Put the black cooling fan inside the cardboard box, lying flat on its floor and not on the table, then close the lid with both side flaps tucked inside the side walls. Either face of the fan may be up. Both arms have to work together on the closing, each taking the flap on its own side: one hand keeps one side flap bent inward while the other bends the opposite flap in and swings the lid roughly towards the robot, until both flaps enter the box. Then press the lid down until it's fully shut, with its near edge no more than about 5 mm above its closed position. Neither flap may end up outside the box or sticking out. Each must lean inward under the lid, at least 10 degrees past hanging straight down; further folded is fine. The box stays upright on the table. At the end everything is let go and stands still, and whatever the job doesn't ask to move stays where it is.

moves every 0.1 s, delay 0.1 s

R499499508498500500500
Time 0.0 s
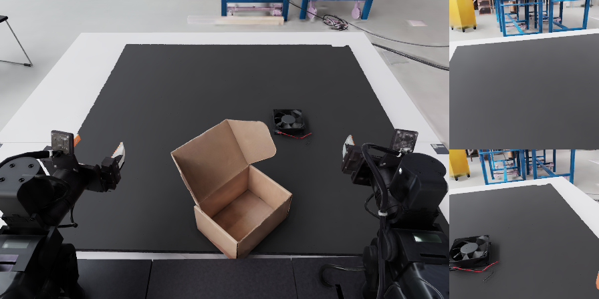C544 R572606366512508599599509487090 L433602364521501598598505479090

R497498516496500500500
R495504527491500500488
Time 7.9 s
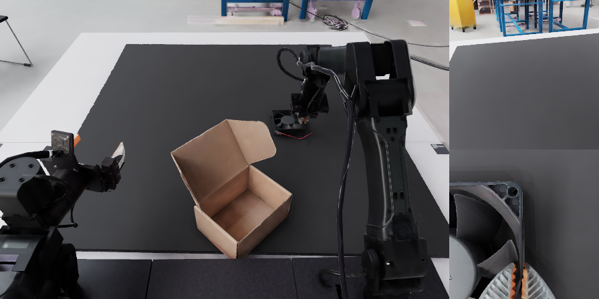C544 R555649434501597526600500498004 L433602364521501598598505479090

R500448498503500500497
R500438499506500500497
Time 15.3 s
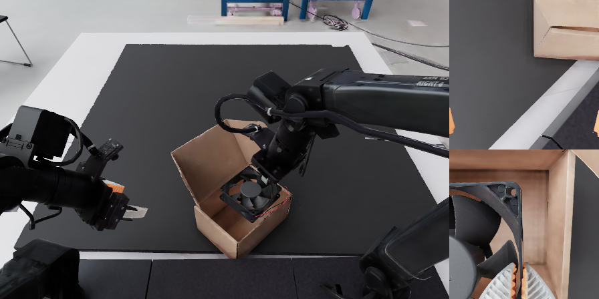C544 R518623354482597518572501569004 L454612335557573537568482429082

R496493504502502502497
R496493504502502502497
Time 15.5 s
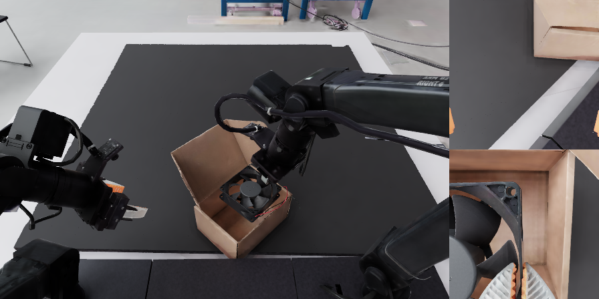C544 R518622354481596519573501569004 L454612335557573537568482429082

R497494503
R498496502
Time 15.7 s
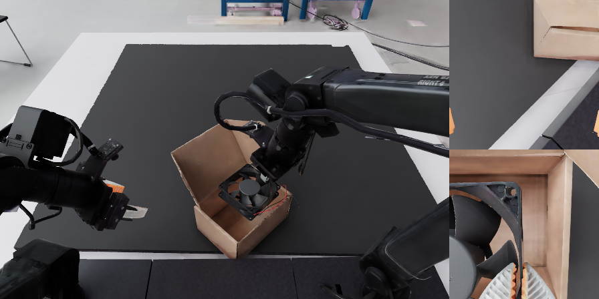C544 R517622354481596519573501568004 L454612335557573537568482429082

R499498501
hold
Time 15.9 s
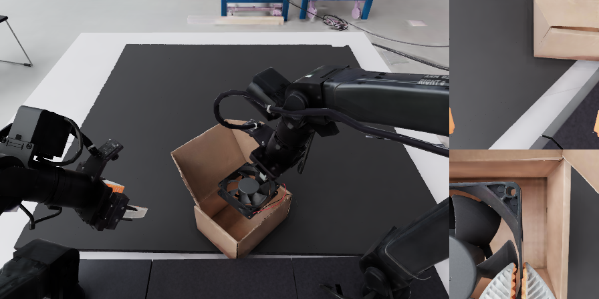C544 R517621355481596520574501568004 L454612335557573537568482429082

hold
R493506503502501501497
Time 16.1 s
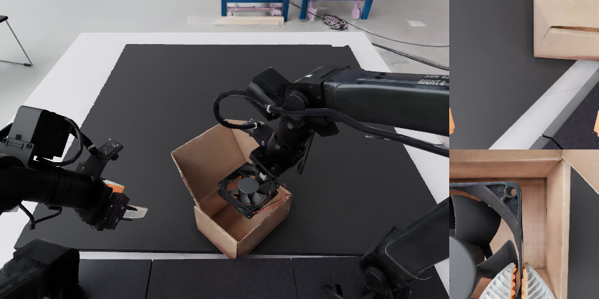C544 R517621355481596520574501568004 L454612335557573537568482429082

R486513505503503503497
R485524504503502503497
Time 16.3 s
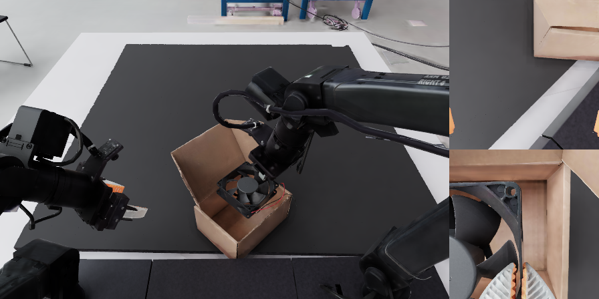C544 R516621355480595522574501567004 L454612335557573537568482429082

R489536502
R495546501500501500497
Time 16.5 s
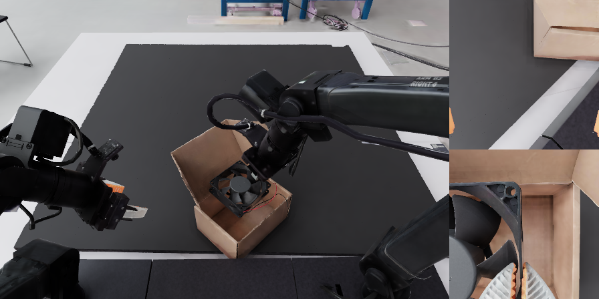C544 R513623356477594524574501567004 L454612335557573537568482429082

R496549502
R497536502
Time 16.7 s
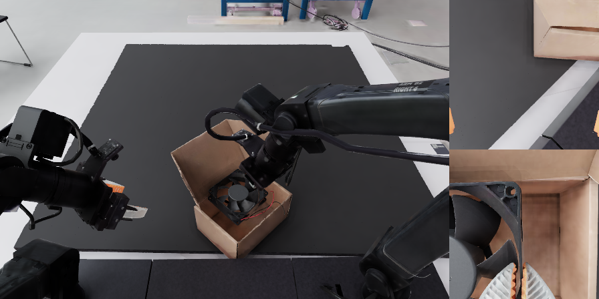C544 R512630356478595523575501567004 L454612335557573537568482429082

R498534502
R499534501501500500497
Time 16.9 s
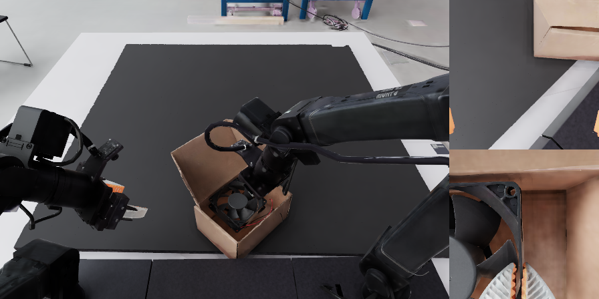C544 R512635356479595522575501567004 L454612335557573537568482429082

R504537497498500498497
R508536493496500496497
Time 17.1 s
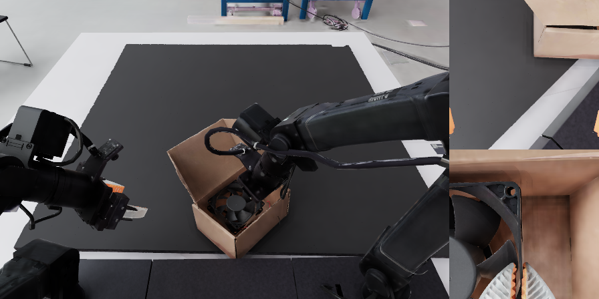C544 R511640356478595523575501566004 L454612335557573537568482429082

R506523494498500497497
R505514496
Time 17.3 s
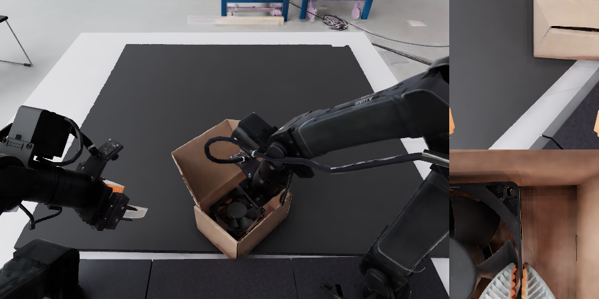C544 R512645356480596522575500566004 L454612335557573537568482429082

R505509495499500499514
R506509495498500499512
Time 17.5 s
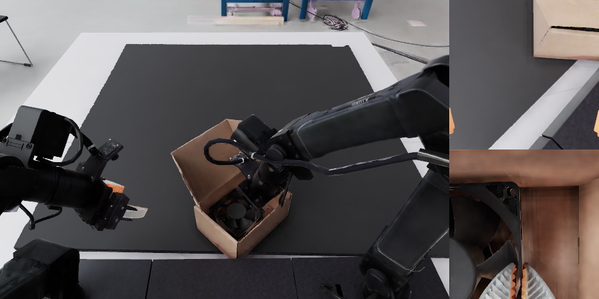C544 R512645356480595522575500566004 L454612335557573537568482429082

R506509494498500498509
R508510493497500498500
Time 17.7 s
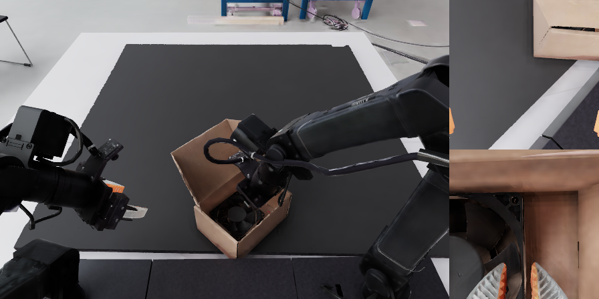C544 R511645357479595523575500566015 L454612335557573537568482429082

R508510492497500497500
R507508494497500498500
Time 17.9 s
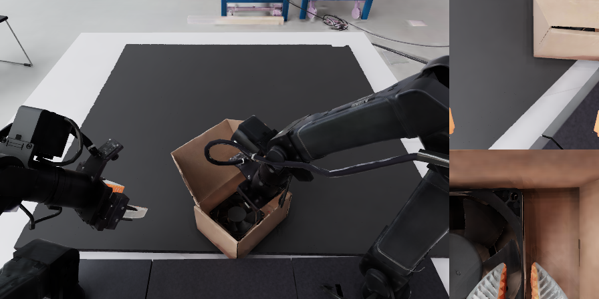C544 R512646356480595523575500566015 L454612335557573537568482429082

R508499492497500497500
R511492489496500496500
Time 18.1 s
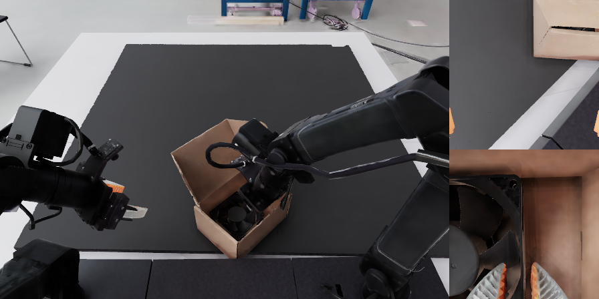C544 R513647355480596522575500566015 L454612335557573537568482429082

R513478487495500495500
R513465488495500496500
